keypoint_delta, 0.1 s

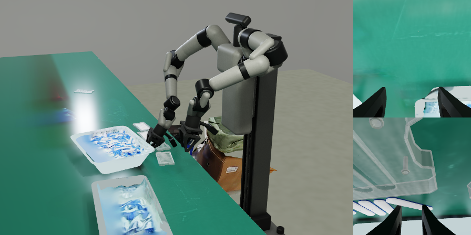R -138 825 1821, -55 83 -13, 22 -1 -98, 18. L 36 679 1518, -25 97 -8, 26 -1 -97, 47. Camera 839, 0 34 94, 100 0 0

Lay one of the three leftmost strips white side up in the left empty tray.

R505502493503502519497502509 L501500498502499495499499504
